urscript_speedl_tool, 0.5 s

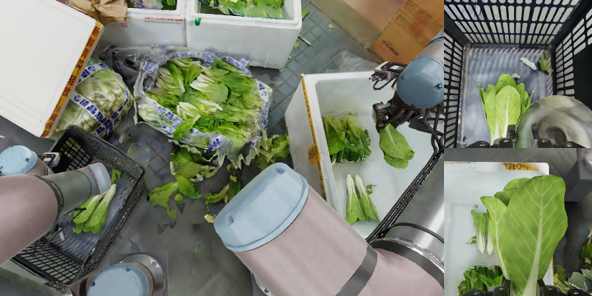R 447 715 297, 1 98 -19, -100 0 -9, 27. L -473 1031 163, -7 99 -12, -88 -1 47, 18. Camera 1272, 4 95 31, 100 -5 0

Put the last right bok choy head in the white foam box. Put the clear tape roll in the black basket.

speedl(in_tool([0.000, 0.000, 0.000, 0.00, 0.00, 0.00]), a=5) # right
rq_move(177) # right
speedl(in_tool([0.080, -0.050, 0.155, 0.00, 0.00, 0.00]), a=5) # left
rq_move(255) # left
